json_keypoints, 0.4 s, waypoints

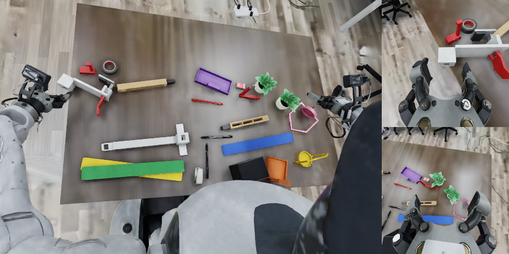R 434 -469 267, 82 16 -56, 19 -98 0, 121. L 492 451 52, 78 -39 -50, -45 -89 -1, 75. Camera 141 208 875, 24 -26 -94, -6 -96 26
{"right": {"points": [336.1, -487.7, 334.3, 420.8, -399.8, 267.5, 447.2, -537.9, 267.2]}, "left": {"points": [398.6, 497.5, 111.6, 470.1, 408.3, 51.8, 513.2, 492.8, 52.5]}}

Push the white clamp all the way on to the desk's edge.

{"left": {"points": [419.7, 484.7, 96.1, 491.4, 395.6, 36.4, 534.2, 479.7, 36.9]}}
